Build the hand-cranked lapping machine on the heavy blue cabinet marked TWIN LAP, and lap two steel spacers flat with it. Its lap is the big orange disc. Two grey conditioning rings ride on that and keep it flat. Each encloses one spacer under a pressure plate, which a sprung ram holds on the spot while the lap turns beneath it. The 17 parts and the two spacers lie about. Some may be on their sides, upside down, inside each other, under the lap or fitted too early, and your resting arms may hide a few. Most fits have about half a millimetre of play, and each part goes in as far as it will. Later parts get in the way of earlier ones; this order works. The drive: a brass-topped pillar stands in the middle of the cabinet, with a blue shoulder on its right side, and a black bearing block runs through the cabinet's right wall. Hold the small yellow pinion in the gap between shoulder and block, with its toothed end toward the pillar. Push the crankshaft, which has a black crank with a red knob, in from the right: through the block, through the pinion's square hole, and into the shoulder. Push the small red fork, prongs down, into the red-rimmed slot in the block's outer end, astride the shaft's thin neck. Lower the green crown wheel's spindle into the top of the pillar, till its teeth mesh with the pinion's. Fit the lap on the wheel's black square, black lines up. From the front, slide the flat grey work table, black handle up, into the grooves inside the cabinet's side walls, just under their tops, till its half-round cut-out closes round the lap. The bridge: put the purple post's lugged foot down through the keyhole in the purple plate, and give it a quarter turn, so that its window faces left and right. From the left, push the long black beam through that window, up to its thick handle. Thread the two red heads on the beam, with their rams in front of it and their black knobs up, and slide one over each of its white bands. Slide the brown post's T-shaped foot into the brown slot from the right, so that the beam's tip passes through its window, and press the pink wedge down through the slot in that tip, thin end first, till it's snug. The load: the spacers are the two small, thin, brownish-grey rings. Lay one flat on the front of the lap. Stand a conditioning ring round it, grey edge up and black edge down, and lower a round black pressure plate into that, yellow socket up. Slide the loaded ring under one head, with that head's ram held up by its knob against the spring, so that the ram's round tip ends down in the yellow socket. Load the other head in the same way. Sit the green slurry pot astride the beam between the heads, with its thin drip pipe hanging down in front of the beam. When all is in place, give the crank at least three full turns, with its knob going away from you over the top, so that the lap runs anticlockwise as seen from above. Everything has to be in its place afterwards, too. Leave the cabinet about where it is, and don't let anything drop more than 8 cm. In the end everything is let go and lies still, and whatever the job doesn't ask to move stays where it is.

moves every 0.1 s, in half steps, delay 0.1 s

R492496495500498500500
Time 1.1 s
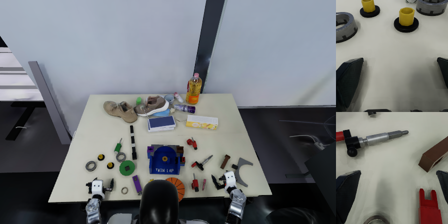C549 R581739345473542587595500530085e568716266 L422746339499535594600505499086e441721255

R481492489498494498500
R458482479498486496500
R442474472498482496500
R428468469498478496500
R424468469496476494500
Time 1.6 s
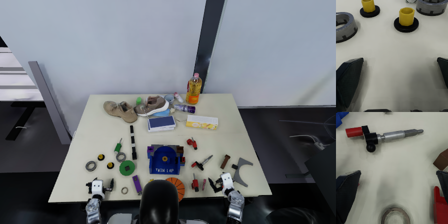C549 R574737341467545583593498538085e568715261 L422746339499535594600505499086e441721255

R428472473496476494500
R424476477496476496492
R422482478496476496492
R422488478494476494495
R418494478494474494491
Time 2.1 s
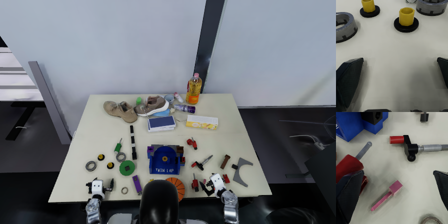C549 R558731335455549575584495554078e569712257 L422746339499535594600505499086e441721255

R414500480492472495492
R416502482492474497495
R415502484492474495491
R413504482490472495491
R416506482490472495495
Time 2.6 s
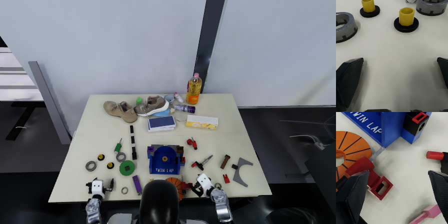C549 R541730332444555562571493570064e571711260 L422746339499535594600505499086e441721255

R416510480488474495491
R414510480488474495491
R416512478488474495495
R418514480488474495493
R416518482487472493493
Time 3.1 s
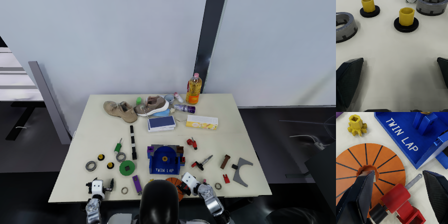C549 R523730330436560548555492583052e571712273 L422746339499535594600505499086e441721255

R419520484487472493500e481500576
R421528488485474491500e475498576
R423534489483474493500
R429532495485476493500
R456526495490484495500
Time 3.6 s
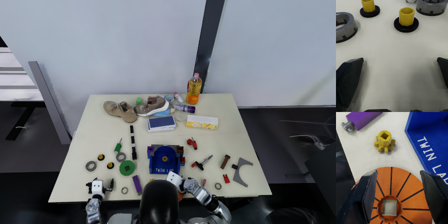C549 R505732329431566530536495593048e566712289 L422746339499535594600505499086e441721255

R466522500494488494500
R470520506496490494500
R467514510498490496500
R473512508498492496500
R476510506498494498500
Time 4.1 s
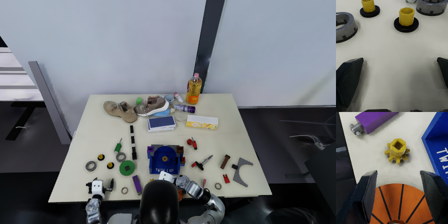C549 R497736329431569520527498596048e561712296 L422746339499535594600505499086e441721255

R480506505500494498500
R482506507e493490517
R482504507500494498500
R482504505498494500500
R480504503498494500500
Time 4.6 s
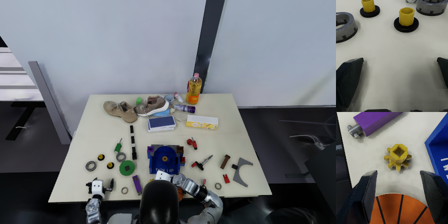C549 R494738330432571518523498597048e559711299 L422746339499535594600505499086e441721255

R486502501
R490498503
R494496502
R496496504
R494496502
R494496502
R496496504
R496496504
R496496504
R496496504
R496496504
R496496504
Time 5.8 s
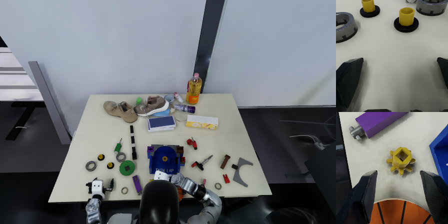C549 R493739330431571515521500598048e558711300 L422746339499535594600505499086e441721255

R496496502
R494498506
R491500509502496500500
R485506513
R479510514
R477514512
R477516510502498500500
R482512507
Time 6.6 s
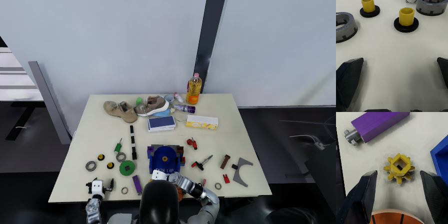C549 R490741331431571514520500598048e556711302 L422746339499535594600505499086e441721255

R486508507
R492502507
R494498504
R494496504504500502460
R494494504502498502460
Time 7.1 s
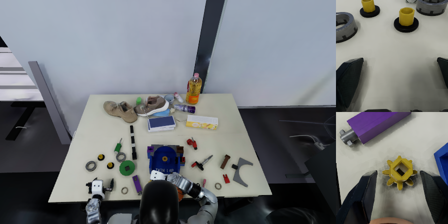C549 R488744332431571513519500598041e554711302 L422746339499535594600505499086e441721255

R494494504502498502466
R496496502502498500479
R496496502502500500479
R498496502502500500479
R496496500
R496496500
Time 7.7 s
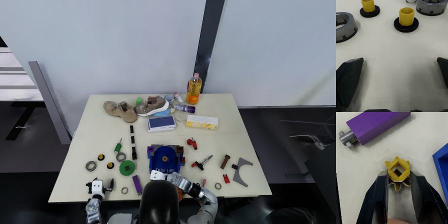C549 R488743332431571514519499598021e554711302 L422746339499535594600505499086e441721255

R496490502
R496486502
R496472502
R494458500
R494450498
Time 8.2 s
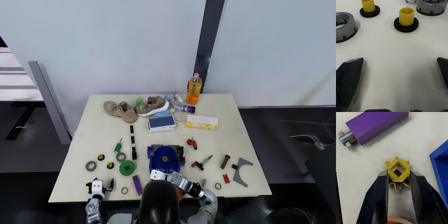C549 R488741333432572514519499598021e554711303 L422746339499535594600505499086e441721255

R496452498
R496462500
R496470500
R496482500
R496488500
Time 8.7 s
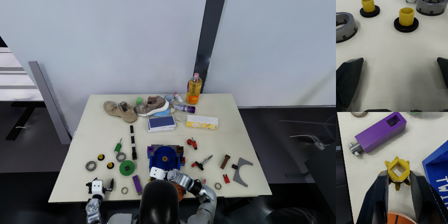C549 R488735333432572514519499598021e553708306 L422746339499535594600505499086e441721255

R494492500
R494492500
R494492500
R494492500
R494492500
R494492502
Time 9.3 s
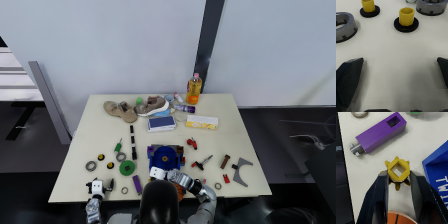C549 R488734332432572514519499598021e553708306 L422746339499535594600505499086e441721255

R496492500
R496494500
R498496500
hold
R498496502
R498496502
R498496500
R498496502
R498496502
R498496500
R498496502
R500490502500500504490 L508496499502504500500
R504484502503502508490 L518490499506506502500
R510468503505504516490 L540480497512514503500
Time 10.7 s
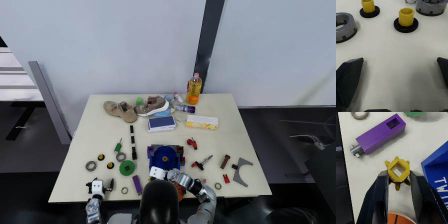C549 R488733333431571515520498598021e553708305 L422745339500534594600505498086e441721255

R514460503506506522490 L556472496516520505500
R521446507506508530490 L570464495521528507500
R523438506508508533490 L578458494525530506500
R516446505508506527490 L564466495520524505500
R518444505508506527490 L564466495520524505495
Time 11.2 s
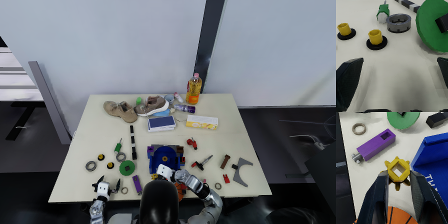C549 R493725334421558522526499597021e559710300 L435739338515522596598509483086e443721252

R520442505508506529490 L570464495520528505495
R520448505506508528490 L564468493518524505500
R520444505508506527490 L566468493518524505494
R524442504508508529490 L572466493520526505495
R520450505508506526490 L564470493518524505500
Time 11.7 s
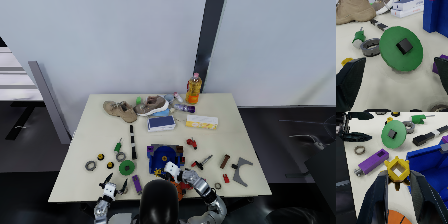C549 R497714335413540529532500595021e563712294 L447732337531509595593516468078e446721250

R516454505506506524490 L566468491520524505495
R516460503506506522490 L572464491520526505495
R514468501503504518490 L566468493518524503500
R510474499503502514490 L568466493520526503494
R508480499503500510490 L574464491522528502495
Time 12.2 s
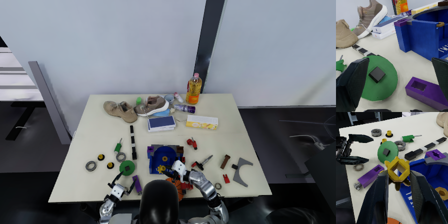C549 R501706336410525535537501593021e565714289 L461725336547498588586524455071e447722251

R506488500501500508490 L566468491518524503500
R502492498 L568468491518524503500
L574464491520528503500
L566468491518524503500
L565470489518524503494
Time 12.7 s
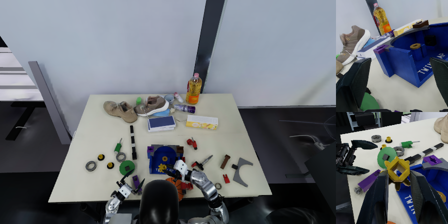C549 R502704336409522536537501593021e565714289 L474718335562487577576534444068e447724254

L565470489518524503494
L563470489518524503500
L543480491512516501500
L537484491510514501500
L536484493510514499500
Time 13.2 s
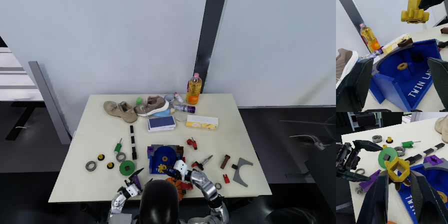C549 R502704336409521536537502593021e565714288 L485713333573481566566543439062e448726258

Re508494497 L536482493510514499500
Re508494497 L530484494508512499500
L526488494506510500500
L522490496504508500500
L522490496504506500500
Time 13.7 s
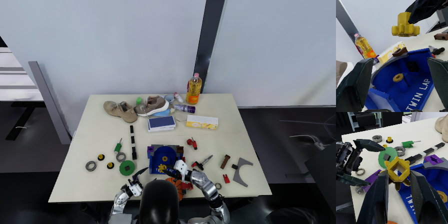C549 R502704336409521536537503593021e566713288 L489711333577479559562547437062e448727261

L522490496504508500500
L524488494506508500500
L518490495504506498500
L514494495
L510494497
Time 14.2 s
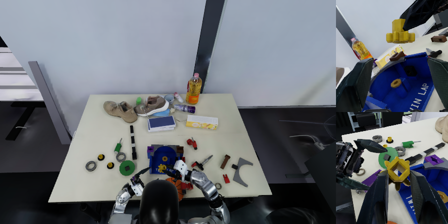C549 R502704336409521535537503593021e566713288 L493710332580478556559549436062e448727263

L508494497
L508494497
L508494497
L508494497
L508494497
L508494497
L506494498
L506494498
L506496500
L506496500
L506496500
L506496498
L506496498
L512494501
L516492503500504498500
L527486508
L533484512498506498500
L527486508
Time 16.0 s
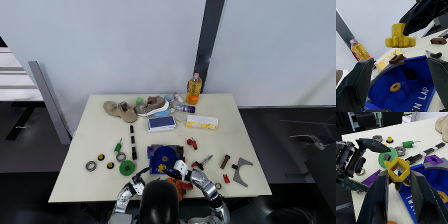C549 R502704336409521535537503593021e566713288 L495708333580478555558549435062e449728265

L525490506
L525490506
L529488508
L522490504
L520492505
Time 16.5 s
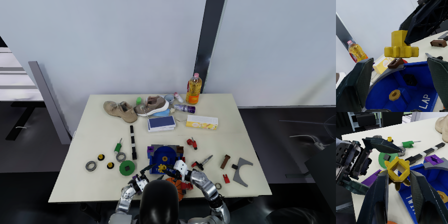C549 R502704336409521535537503593021e566713288 L499707336581478555557549434062e451729268

L520492505
L523490506
L518494505
L516494503
L514494503
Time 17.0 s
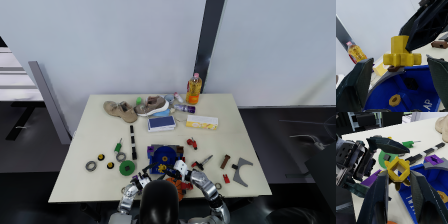C549 R502704336409521535537503593021e566713288 L502706337581478554557549434062e452730271

L512496501
L510496499
L510496499500504498460
L510496499500504498460
L510496497500504498460
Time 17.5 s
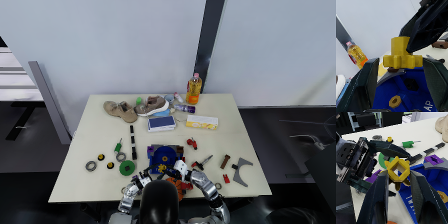C549 R502704336409521535537503593021e566713288 L502706338581478554557549434044e452730271

L508496497500502498462
L508496497500502498462
L510496497500502498462
L510498497
L508496497
L508496497
L508496497
L508496497
L508496495
L508496497
L508496497
L508496497
L508496497
L508496497
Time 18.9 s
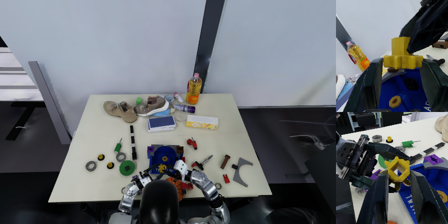C549 R502704336409521536537503593021e566713288 L502706338581479555557549434040e452730271

L508496497
L506496496
L506496496
L504496496
L504498496
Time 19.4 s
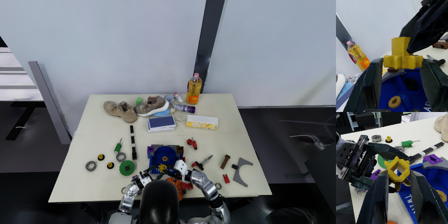C549 R502704336409522536537502593021e566713288 L502706338581478555558548434040e453730271

L504496496
L504496496
R498500500500500500520 L504496496
R500500500500500500520 L504496496
R500500500500500500516 L504496496
hold
R502504502
R502504502
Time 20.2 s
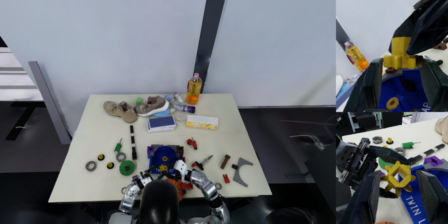C549 R502703336409520535537502593040e566713288 L503706337582479554557548433040e453730271

R502504502
R504504502
R504504502
R504504502
R504506502
R512504499
R518502497
R531500492
R535496489
R533492490 L500506502
R527488492 L500506502
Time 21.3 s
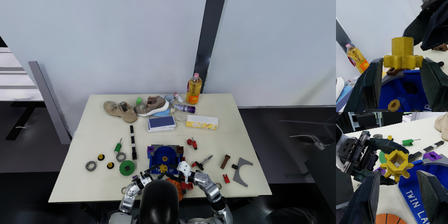C549 R506703334409521535537503593040e568712285 L503705337581477553557549434040e453730272

R520492497 L500506502
R518494497 L500506502
R518494497 L500506502
R520496497 L500504502
R520494497
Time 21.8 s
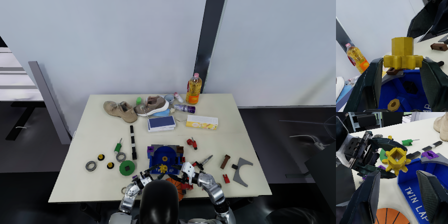C549 R510702333409521535537503593040e570711282 L503705337581478554557549434040e453730272

R518496497
R514496499
R508498501
R506500502
R506500502
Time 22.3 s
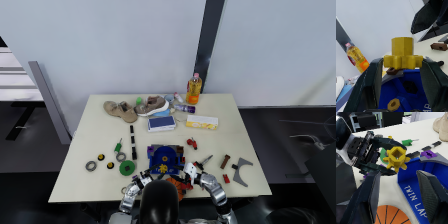C549 R512701332409520535536503593040e571711281 L503705337581478554557548434040e453730272

R506500502
R506500504
R504500504
R504500504
R506502504
R506502504
R506500504
R506502504
R506502504
R513504507500508500500
R521504511500512500500
R539506519502520502500
R552506524506528504500
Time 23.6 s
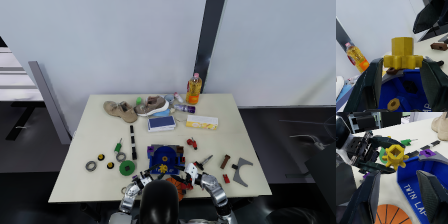C549 R513702332409519537539504592040e570712278 L503705337581478554557548434040e453730272

R569510533507538508500
R575510539509542509500
R579512540509546509500
R579512538507548508500
R575512537505548508500
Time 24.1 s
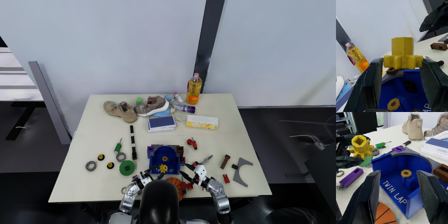C549 R526705338421511561562506579040e568716269 L503705337581478554557548434040e453730272

R573514533503546508500
R566516531501546510500
R564518529499546510500
R556520526495546510500
R554522524493544511500
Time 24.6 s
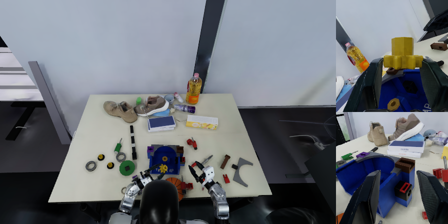C549 R540708345445504584583512554040e562721265 L503705337581478554557548434040e453730272

R546522521491544511500
R541522519491542511500
R537524517489542511500
R533524518487540511500
R529522516483538511500
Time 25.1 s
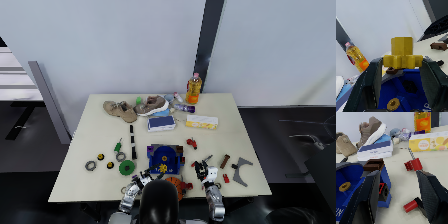C549 R549712350475505597594525523040e555725265 L503705337581478554557548434040e453730272

R527522516481538513500
R525524514479536516500
R527526514479536514500
R527526514477534514500
R525528514475532514500
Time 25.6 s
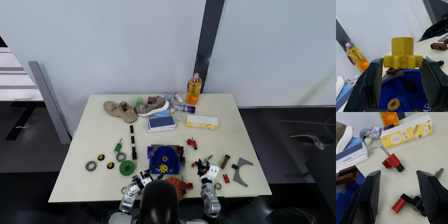C549 R556717354504517599593536491040e548728272 L503705337581478554557548434040e453730272

R527532514471530514500
R527532514469530514500
R527532514465528513500
R525534514463526513500
R525534512463524511500e496476560
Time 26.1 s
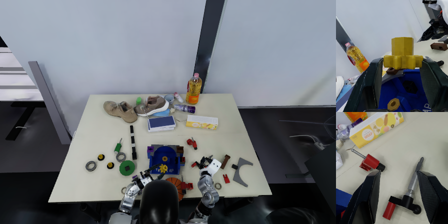C549 R563721358524537590582541460040e542727286 L503705337581478554557548434040e453730272

R523534512461522511500e500472556
R519530513461518509500
R515528515459516509500
R509530511458514505500
R505528508456512503500
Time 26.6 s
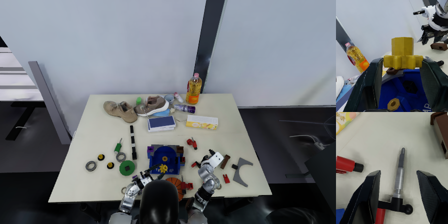C549 R568728361534563570569534436040e541720299 L503705337581478554557548434040e453730272

R496528504454510499500
R490526503454508499500
R484524499454506497500
R480518499460504495500
R482512497469502492500
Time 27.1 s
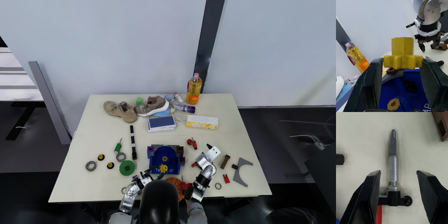C549 R566734362535583543563513424040e539711308 L503705337581478554557548434040e453730272

R484506499477500492500
R486500501481498491500
R486496503483496491500e479474518
R488494503485496491500e477474518
R494496500487498491500
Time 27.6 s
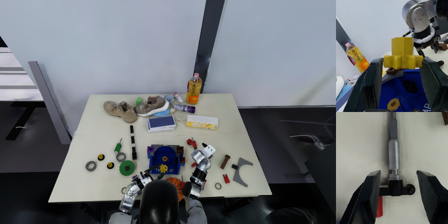C549 R561737362536589528563499422040e536707311 L503705337581478554557548434040e453730272

R496496500487498491500
R494492504493498492500
R498486506498498494500
R504484506502498494500
R505482508502498494500
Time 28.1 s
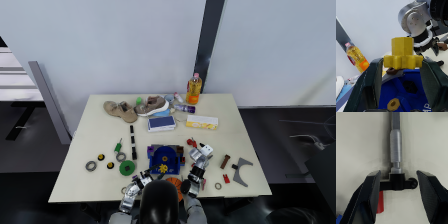C549 R559739361537591522563493422040e534705313 L503705337581478554557548434040e453730272

R505480508503498492500
R505482508503498492500
R507480508503498492500
R507482508501498492500
R507482508501496492500
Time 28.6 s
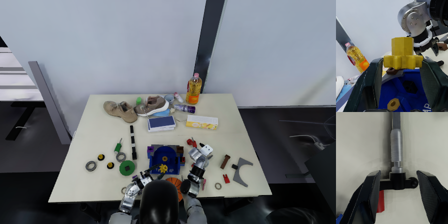C549 R559739361536591521563493422040e534705313 L503705337581478554557548434040e453730272

R507482508501496492500
R507480508503496492500
R505480508504498494500
R505480510504498494500
R505482508504498494500
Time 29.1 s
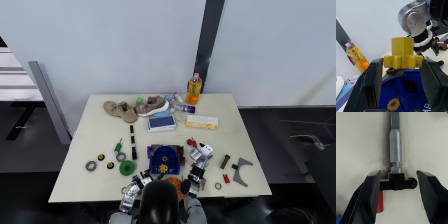C549 R559739361537591521563493422040e534705313 L503705337581478554557548434040e453730272

R505482508503496492500
R507482510503498492500
R505482508501496492500
R505484508502496494500
R505482508504496494500
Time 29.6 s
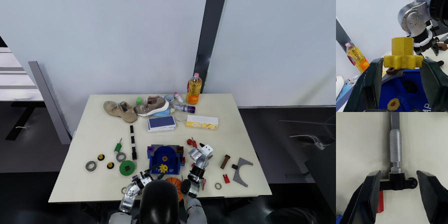C549 R559739361537591521563493422040e534705313 L503705337581478554557548434040e453730272

R505482508504498494500
R505482508503498492500
R505482508502498494500
R505482508504498494500
R505482508504498494500
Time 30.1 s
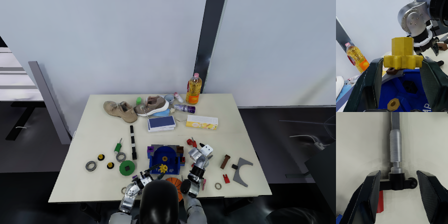C549 R559739361537591521563493422040e534705313 L503705337581478554557548434040e453730272

R505482508503498492500
R505484508501496492500
R505484508501496492500
R505484508501496492500
R507482508503498492500
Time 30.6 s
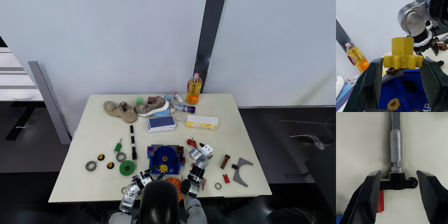C549 R559739361536591521563493422040e534705313 L503705337581478554557548434040e453730272

R507482508503498492500
R509488509506496496500
R513496511510494497500
R519506515512494499500
R520512521516494501500
R518514523512494499500
